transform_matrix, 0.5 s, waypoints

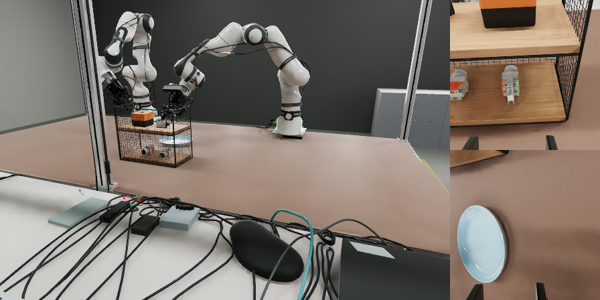R 379 -337 200, 2 65 -76, -2 -76 -65, 45. L 427 -56 153, 82 -4 -57, -6 -100 -2, 56. Camera 1808 819 468, -89 -35 -29, -36 93 0
right matrix: 0.999 -0.024 0.022 0.379 -0.033 -0.758 0.651 -0.337 0.001 -0.652 -0.758 0.200; gripper: 0.045
left matrix: 0.564 -0.064 0.823 0.427 -0.051 -0.998 -0.043 -0.056 0.824 -0.018 -0.566 0.153; gripper: 0.056

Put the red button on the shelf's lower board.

right matrix: 0.999 -0.027 0.027 0.378 -0.038 -0.759 0.650 -0.337 0.003 -0.651 -0.759 0.201
left matrix: 0.589 -0.009 0.808 0.422 -0.009 -1.000 -0.005 -0.043 0.808 -0.005 -0.589 0.147
